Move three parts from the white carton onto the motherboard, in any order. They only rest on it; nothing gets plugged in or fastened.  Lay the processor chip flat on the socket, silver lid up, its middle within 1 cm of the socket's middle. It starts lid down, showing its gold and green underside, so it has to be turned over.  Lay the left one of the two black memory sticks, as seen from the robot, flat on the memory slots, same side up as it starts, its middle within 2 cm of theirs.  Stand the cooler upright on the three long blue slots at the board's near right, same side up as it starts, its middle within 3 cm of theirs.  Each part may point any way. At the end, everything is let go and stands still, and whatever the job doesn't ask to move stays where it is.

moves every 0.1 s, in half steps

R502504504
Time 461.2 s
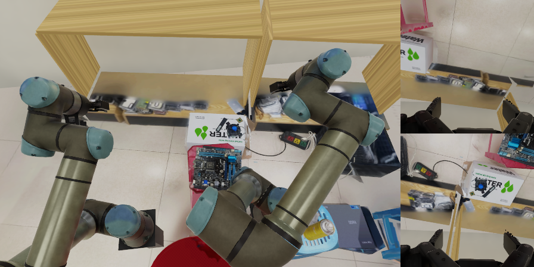C559 R578669400495586550401501488088 L395670380494587548401499489087

R509512518497500501500
R519528540493500503500
R528546565489500505500
R532566585487500505500
R531588604484500506500
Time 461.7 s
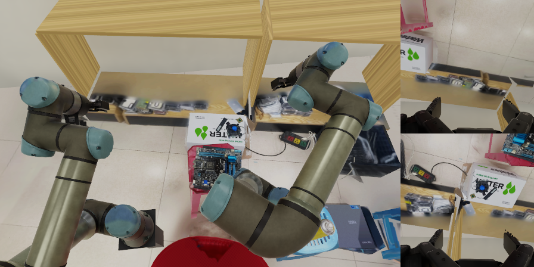C559 R583678412492590544401497488088 L395670380494587548401499489087

R525612616482500505500
R516636625481500504500
R501662629479500503500
R487688629477500501500
R471710621477502501500
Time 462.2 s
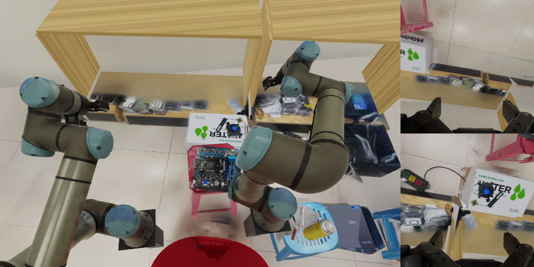C559 R584713440490595529401493490088 L395670380494587548401499489087

R454728607477502499500
R438740588478500497500
R425746567477498494500
R419746544479498495500
R417738523480500494500
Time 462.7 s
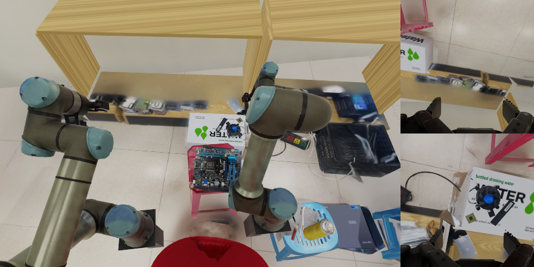C559 R569768457493599512401494491088 L395670380494587548401499489087

R418724502483500493500
R424702487485500490500
R432676475488498492500
R444644472490498493500
R459608475493500495500
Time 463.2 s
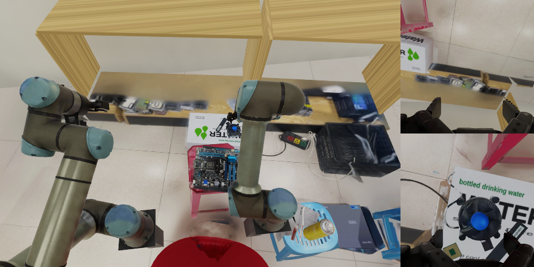C559 R554809453499600501400499491088 L395670380494587548401499489087

R475566483
R489528495
R497508498
hold
hold
hold
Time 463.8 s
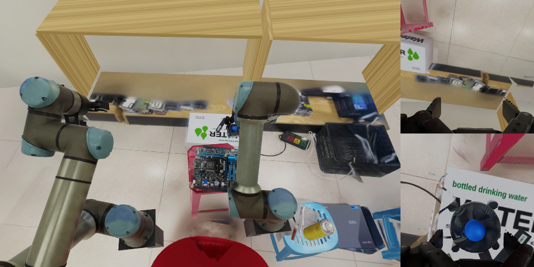C559 R552815451500600500400500491088 L395670380494587548401499489087

R498506499498498499475
R498510499498498499475
R498510499500500500476
R499510502500500500492
R497508501
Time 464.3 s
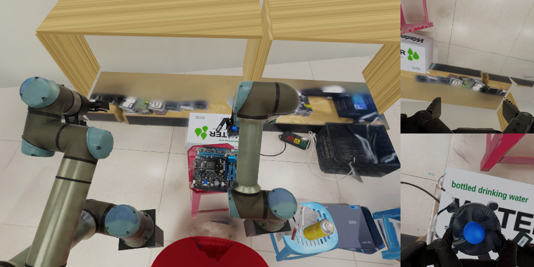C559 R552817451500600500400500491063 L395670380494587548401499489087

R500508500
R498506499
R500508500
R500508500
R500506500
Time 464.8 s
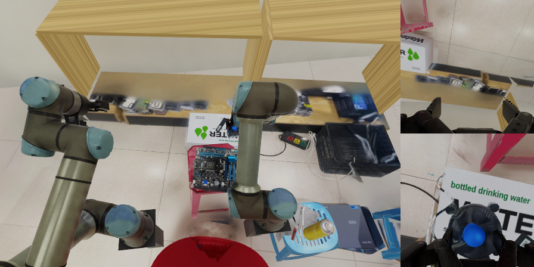C559 R551818451500600499400500490063 L395670380494587548401499489087

R500504500
R500504500
R498506499
R498506499
R498506499
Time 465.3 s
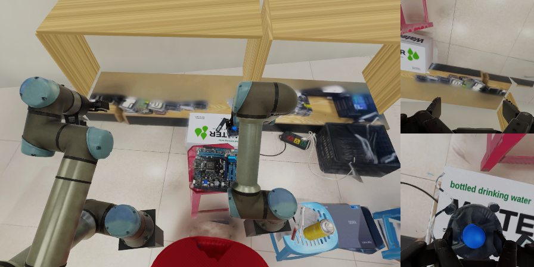C559 R551819451500600500400500490063 L395670380494587548401499489087

R500506500
R500506500
R500506500
hold
hold
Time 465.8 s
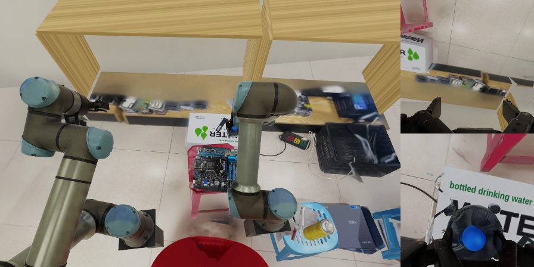C559 R551820450500600499400500490063 L395670380494587548401499489087

hold
hold
R499500502500500500460
R499500502500500500460
R500500500500500500460
R500500500500500500460
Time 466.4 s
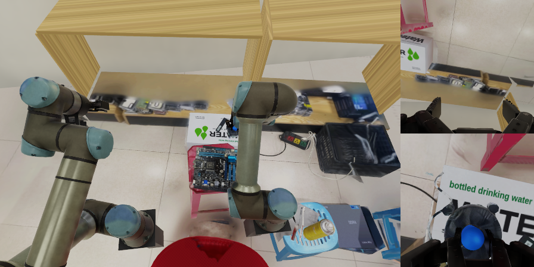C559 R551820451500600500400500490036 L395670380494587548401499489087

R500500500500500500464
R500500500500500500464
R500500500500500500464
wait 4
R500488500
R500476500
R500464500
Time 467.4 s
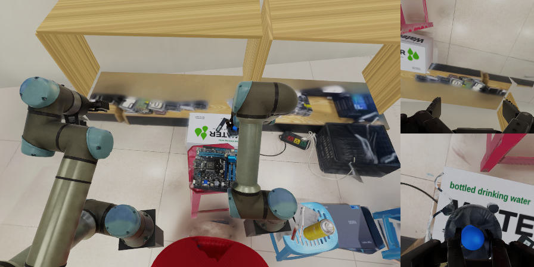C559 R551818450500600499400500490036 L395670380494587548401499489087

R500474500
R500486500
hold
R501496503
R501496503
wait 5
R498486499
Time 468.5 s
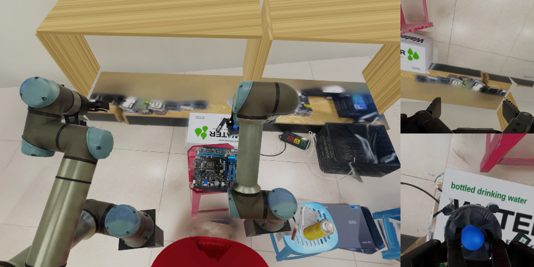C559 R551816450500600500400500490036 L395670380494587548401499489087

R495450497500502500490
R490398490
R480350479500506500490
R477316463500506500490
R473298443500508500490
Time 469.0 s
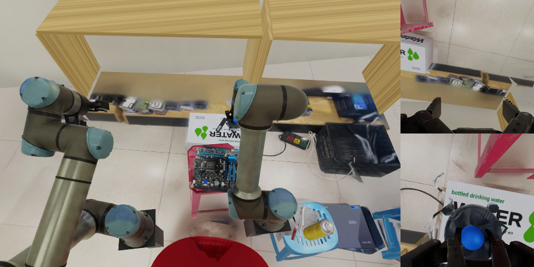C559 R548792447500600500400500493036 L395670380494587548401499489087

R474296422500506500490
R474306407500508500490
R477328399500506500490
R480358402500506500490
R484394417
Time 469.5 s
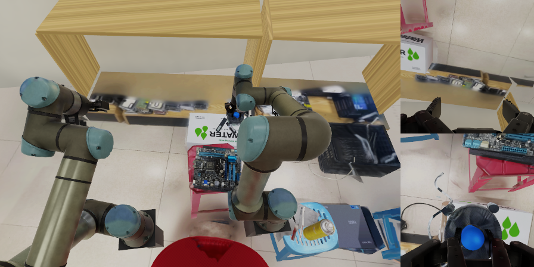C559 R543747426500600500400500499036 L395670380494587548401499489087

R489436444
R495474475
R498498492
hold
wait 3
R496500485
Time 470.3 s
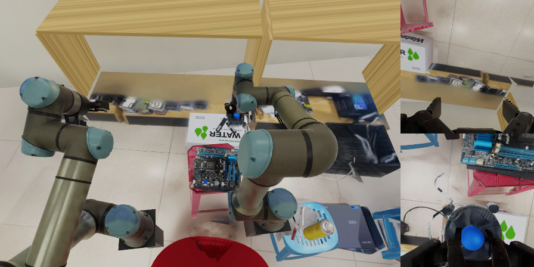C559 R542742421500600500400500499036 L395670380494587548401499489087

R483496443500502500490
R468494384500504500490
R458500331
R459514298500506500490
R465532285
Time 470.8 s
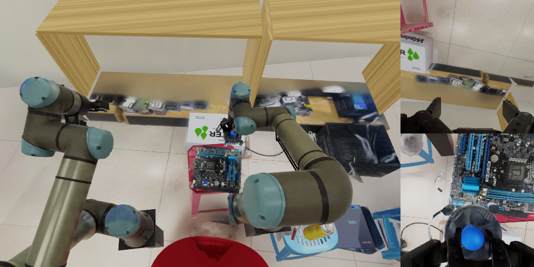C559 R535743389500600500400500502036 L395670380494587548401499489087

R474548289500506500490
R484556315
R491554353500504500490
R497540408
R499520458
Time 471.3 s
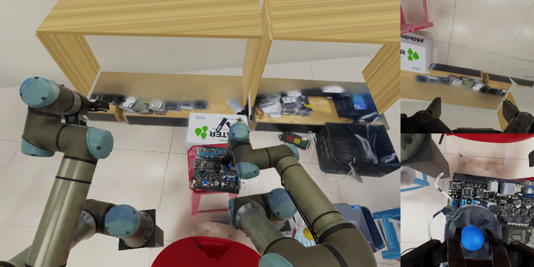C559 R532753355500600500400500505036 L395670380494587548401499489087

R500504490
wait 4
R500504500
R500508500
R500510500
R501510498
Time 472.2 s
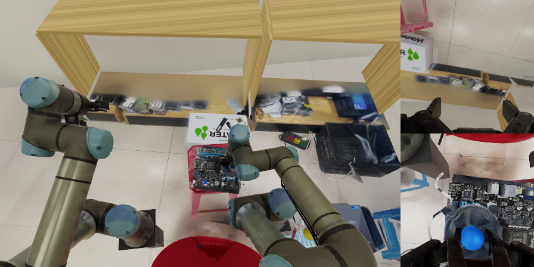C559 R532754354500600500400500505036 L395670380494587548401499489087

R501510498
R501510498
R501510498
R501508498
R501508498
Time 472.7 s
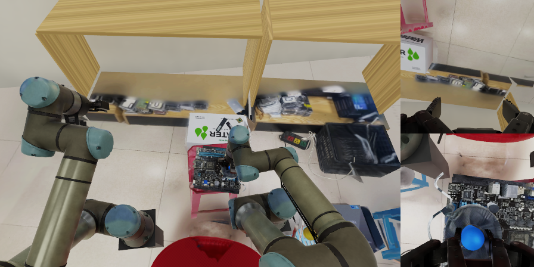C559 R532756354500600500400500505036 L395670380494587548401499489087

R501508498
R501508498
R501508498
R501508498
R501508498
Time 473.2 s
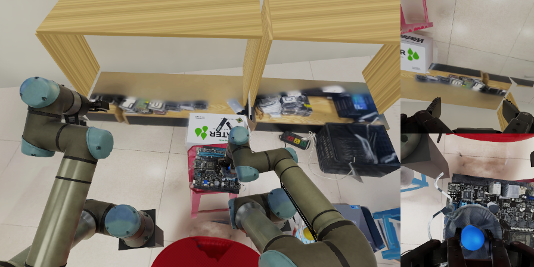C559 R532757354500600500400500505036 L395670380494587548401499489087

R501508498
R501508498
R501506498
R501504498
hold
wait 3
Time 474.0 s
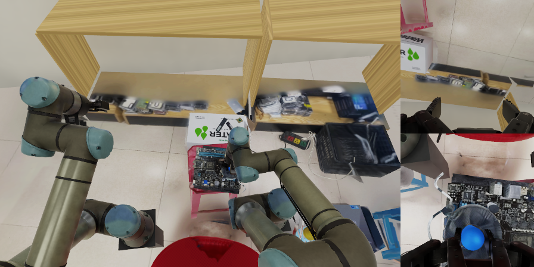C559 R532758354500600500400500505036 L395670380494587548401499489087

R500500500500500500522
R500500500500500500522
R500500500500500500522
R500500500500500500516
hold
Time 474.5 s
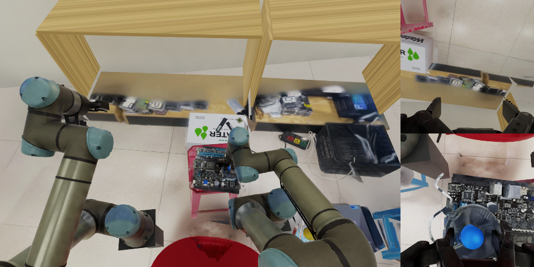C559 R532758354500600500400500505058 L395670380494587548401499489087

hold
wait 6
R500488500
R500476500
R499466502
R499476502
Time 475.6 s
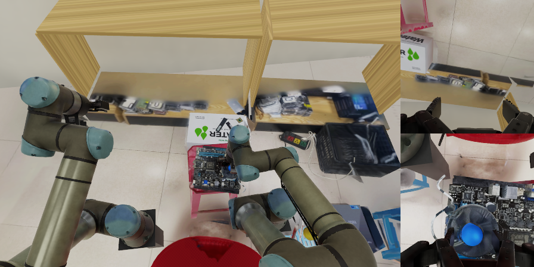C559 R532755354500600500400500505058 L395670380494587548401499489087

R499488502
hold
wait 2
R499488523500504500500
R497468575500510500500
R496450645500518500500
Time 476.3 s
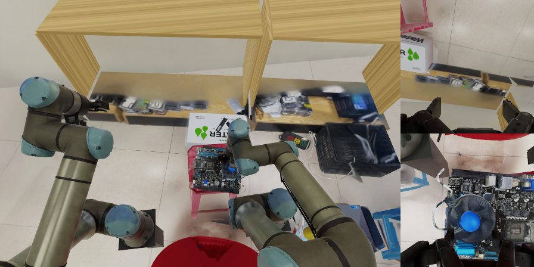C559 R531750362500600500400500508058 L395670380494587548401499489087

R500450691500524500500
R504466694500524500500
R505486642500516500500
R503496567500508500500
R502500516
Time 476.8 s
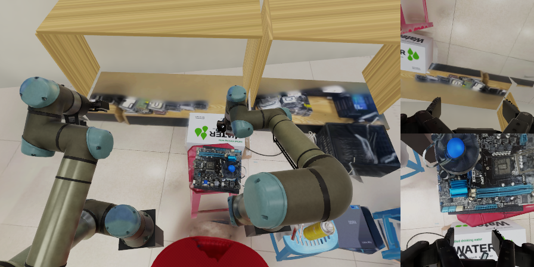C559 R532744393500600500402500521058 L395670380494587548401499489087

hold
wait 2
R500502507
R499508526500502500500
R498516557500506500500
R496528587500510500500
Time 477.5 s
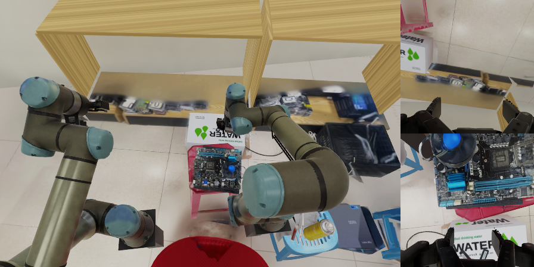C559 R532746399500600500403500523058 L395670380494587548401499489087

R495544613500512500500
R496562630500514500500
R497582643500516500500
R497604650500518500500
R497626653500520500500
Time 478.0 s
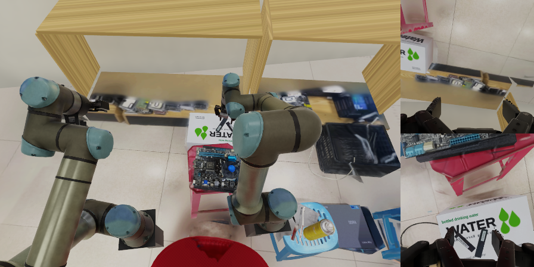C559 R531763430500600500406500535058 L395670380494587548401499489087

R499646647499520502500
R502660635497520501500
R504670619497520501500
R503674602500518500500
R505670581500516500500
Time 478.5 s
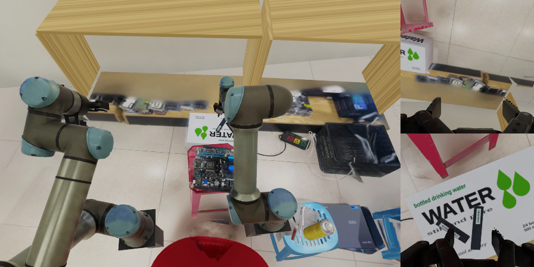C559 R531799458500600500413500549058 L395670380494587548401499489087

R504656561500514500500
R504634544500512500500
R504604529500510500500
R503566517
R501530506
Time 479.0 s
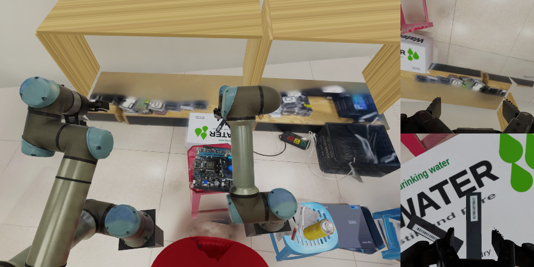C559 R532823467500600500417500555058 L395670380494587548401499489087

R500510500
R501504498
R501504498
R501504498
R499504497
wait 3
R498506499
R498510499
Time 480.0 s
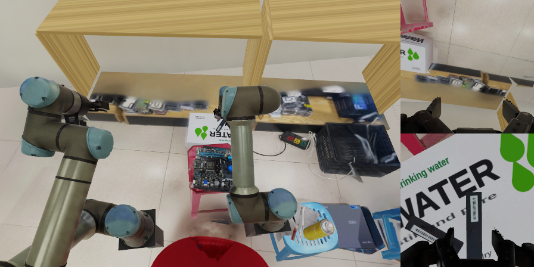C559 R532825466500600500417500555058 L395670380494587548401499489087

R498514499
R497510501500498500500
R496510502
R496508502
R496508502500498500500
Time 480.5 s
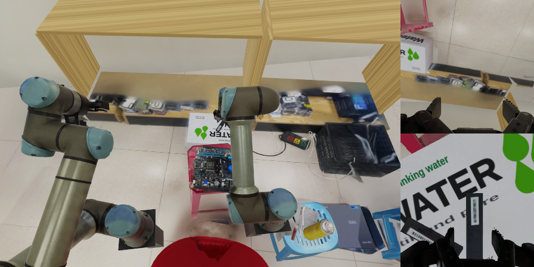C559 R532827466500600499416500555058 L395670380494587548401499489087

R497506501
R497504501
R499504502
R497504501
R497506501500498500500
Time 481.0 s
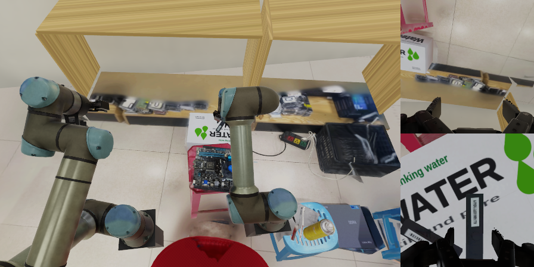C559 R531829466500600499416500554058 L395670380494587548401499489087

R496504502
R499506502
R498504503
R499504502501498498500
R499504502
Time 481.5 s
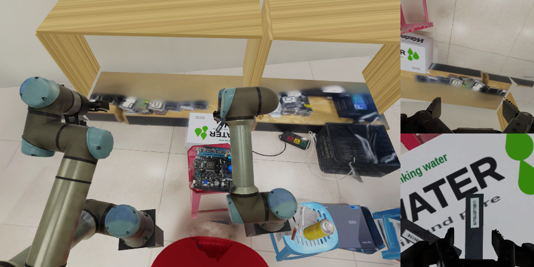C559 R531830466500600499415501553058 L395670380494587548401499489087

R497504501
R497506501
R497504501
hold
hold
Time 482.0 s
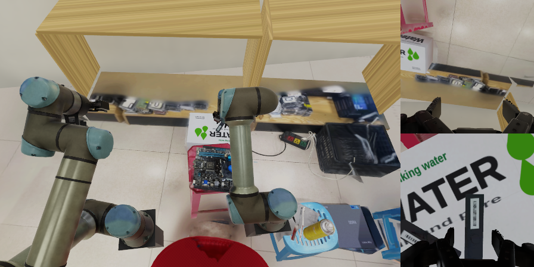C559 R531831466501600500415501553058 L395670380494587548401499489087

hold
hold
R499498502502498501460
R499498502502498501460
R500500500499500502460
R501498498500500500460
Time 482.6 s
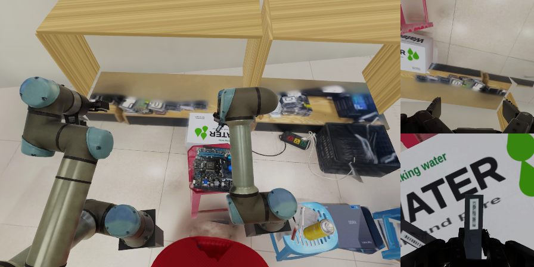C559 R531831466500600500415500552027 L395670380494587548401499489087

R502498501500500500474
R502500501500500500474
R500498500500500500474
hold
hold
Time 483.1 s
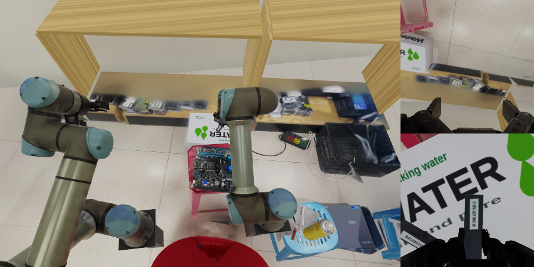C559 R531831466500600500415500552027 L395670380494587548401499489087

hold
hold
R501486503
R501476503
R499466502
R499480497
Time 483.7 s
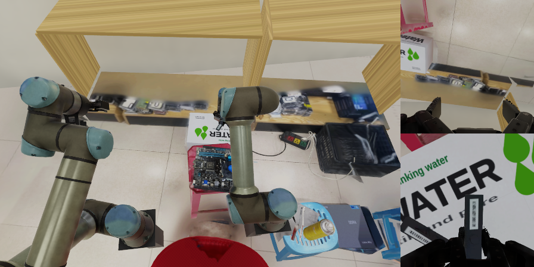C559 R531827466500600500415500552027 L395670380494587548401499489087

R499492497
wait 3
R498490496500502500490
R491460492500508500490
R482416480500516500490
R472372466500524500490
